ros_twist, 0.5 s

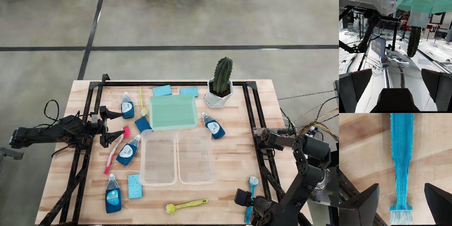R -254 -348 40, 27 -10 -96, 34 94 0, 46. L 37 223 201, 19 -98 2, 97 19 -13, 80. Camera -255 13 928, 42 1 -91, 0 -100 -1

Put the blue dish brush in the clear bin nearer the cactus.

right_twist: {linear: {x: 0.003, y: -0.002, z: -0.016}, angular: {x: 0.00, y: 0.00, z: 0.00}}
right_gripper: {position: 0.045}
left_twist: {linear: {x: 0.000, y: 0.000, z: 0.000}, angular: {x: 0.00, y: 0.00, z: 0.00}}
left_gripper: {position: 0.080}
